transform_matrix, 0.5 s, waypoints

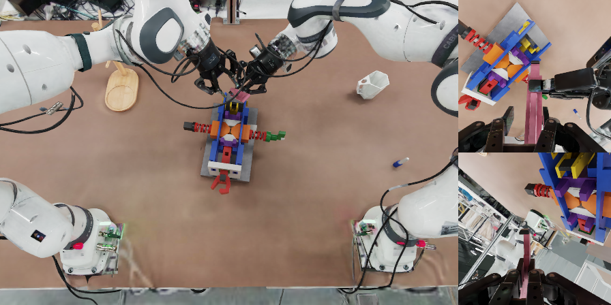R 391 0 284, -61 74 -29, -52 -64 -56, 7. L 373 21 343, -16 -45 -88, 62 -74 27, 43. Camera -86 22 1039, 34 0 -94, -1 -100 0
right matrix: 0.600 -0.522 -0.606 0.391 0.191 -0.642 0.742 0.000 -0.777 -0.561 -0.286 0.284; gripper: 0.007
left matrix: 0.768 0.621 -0.157 0.373 0.504 -0.737 -0.450 0.021 -0.394 0.266 -0.879 0.343; gripper: 0.043

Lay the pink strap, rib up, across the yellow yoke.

right matrix: 0.599 -0.522 -0.607 0.391 0.195 -0.640 0.743 0.000 -0.776 -0.564 -0.282 0.284; gripper: 0.000
left matrix: 0.774 0.615 -0.151 0.372 0.491 -0.734 -0.469 0.009 -0.400 0.289 -0.870 0.339; gripper: 0.024
